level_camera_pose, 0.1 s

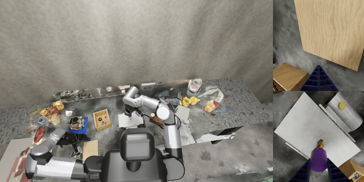R -68 991 532, 0 100 0, -58 0 -82, 31. L -422 1130 369, 54 82 17, -81 57 -13, 0. Camera 1155, -1 78 62, 100 1 0
R483748383500600500442500418031 L395782342554582517419557487000

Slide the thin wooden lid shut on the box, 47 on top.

R483750383500600500442500418000
